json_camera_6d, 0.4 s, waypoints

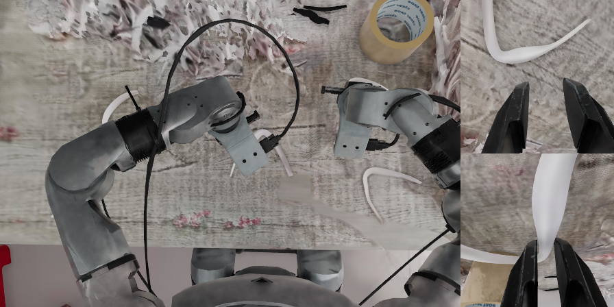R 213 -99 650, 14 -21 97, -99 -12 12, 12. L 7 -32 648, 15 22 97, -85 53 1, 26. Camera 704, -9 -13 -99
{"right": {"position": [0.213, -0.099, 0.650], "rotation": [-0.093, 0.971, 0.219, -0.986, -0.121, 0.118], "gripper": 0.012}, "left": {"position": [0.007, -0.032, 0.648], "rotation": [0.513, 0.817, -0.261, -0.845, 0.534, 0.011], "gripper": 0.026}}

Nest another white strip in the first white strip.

{"right": {"position": [0.098, -0.032, 0.645], "rotation": [-0.248, 0.939, 0.237, -0.947, -0.287, 0.143], "gripper": 0.000}, "left": {"position": [-0.145, -0.045, 0.659], "rotation": [0.479, 0.871, -0.108, -0.875, 0.484, 0.029], "gripper": 0.026}}
